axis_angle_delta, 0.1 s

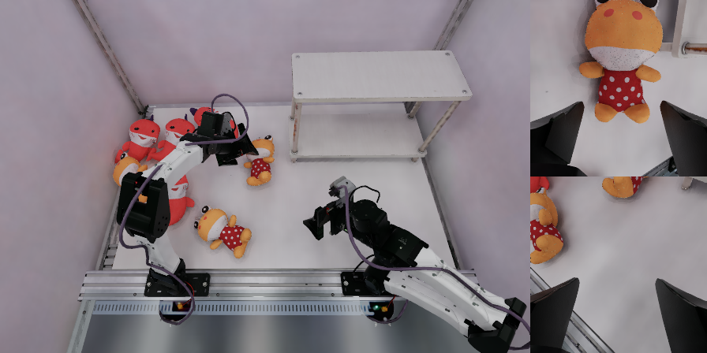R 169 -132 164, 68 60 -42, 58 -79 -20, 91. L 406 97 120, 49 -48 -73, 0 -83 55, 90. Camera -170 -1 958, 50 3 -86, 0 -100 -3

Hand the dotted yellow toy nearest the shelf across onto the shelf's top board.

right position: 0.0 0.0 0.0
left position: -0.5 -1.8 -1.6; rotation: 0.24 0.69 -0.68 9.3
